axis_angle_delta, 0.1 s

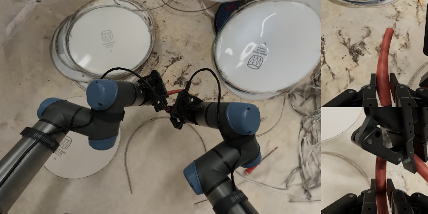R 550 -72 180, 18 54 -82, 95 -31 0, 17. L 615 -47 177, 22 -53 -82, -92 -39 0, 21. Camera 459 -41 794, 17 1 -99, 2 -100 -1

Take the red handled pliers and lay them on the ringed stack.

right position: 0.0 0.0 0.0; gripper: 0.4
left position: 0.0 0.0 0.0; gripper: 0.0
